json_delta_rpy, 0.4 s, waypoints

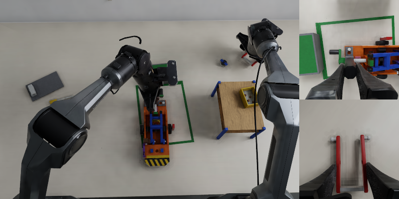R 548 -415 33, 25 -32 -91, -77 -64 2, 55. L 354 -24 100, 0 -26 -97, -100 -2 0, 22. Camera 3 3 850, 41 -1 -91, -2 -100 0

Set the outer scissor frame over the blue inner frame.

{"right": {"position": {"x": 7.4, "y": -8.7, "z": -8.6}, "rotation": {"roll": -3.9, "pitch": -5.3, "yaw": -11.3}, "grip": 0.14}, "left": {"rotation": {"roll": 0.2, "pitch": -0.2, "yaw": 0.4}, "grip": 0.00}}
